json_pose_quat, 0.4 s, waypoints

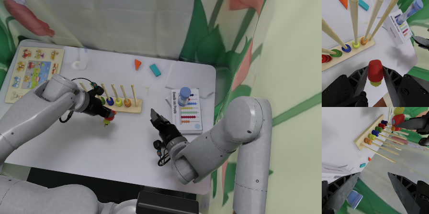R 362 77 177, 74 57 -37, 3 52 85, 67. L 334 263 157, 8 -43 -90, -39 -85 37, 31. Camera 92 16 1092, 31 6 -95, 17 -98 0
{"right": {"position": [0.362, 0.077, 0.177], "rotation": [0.347, 0.208, 0.800, 0.443], "gripper": 0.067}, "left": {"position": [0.334, 0.263, 0.157], "rotation": [0.208, 0.957, -0.183, 0.083], "gripper": 0.031}}

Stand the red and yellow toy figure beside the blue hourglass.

{"right": {"position": [0.344, 0.096, 0.168], "rotation": [0.395, 0.109, 0.763, 0.501], "gripper": 0.066}, "left": {"position": [0.374, 0.192, 0.166], "rotation": [0.254, 0.959, -0.069, 0.106], "gripper": 0.000}}
